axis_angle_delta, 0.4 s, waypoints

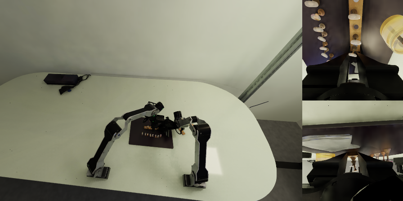R 335 -63 15, 1 85 -52, -100 1 1, 21. L 329 -49 48, -1 -26 -97, 100 -1 -1, 13. Camera -104 -19 905, 63 3 -78, 8 -100 3

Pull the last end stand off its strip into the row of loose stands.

right position: 0.1 -0.3 -0.1; rotation: -0.37 0.08 -0.93 0.5; gripper: 0.0
left position: -0.9 0.0 2.2; rotation: -0.38 -0.81 0.44 0.6; gripper: 0.0
